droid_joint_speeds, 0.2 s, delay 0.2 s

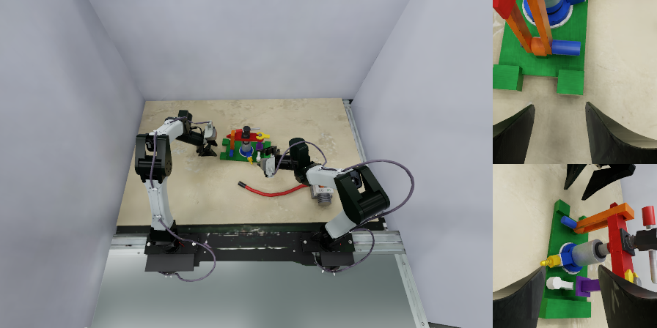R joints 25 91 36 30 -46 -65, 326 -45 123, 27 92 -28, 72 1 69, 55. L joints -4 126 91 -51 58 88, 416 152 53, -2 -85 -53, -100 5 -4, 53. Camera -163 8 966, 48 0 -88, -1 -100 -1

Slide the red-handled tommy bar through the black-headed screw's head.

[0.00, 0.00, 0.00, 0.00, 0.00, 0.00, 0.37, -0.02, 0.03, 0.01, 0.02, 0.01, -0.01, 0.39]
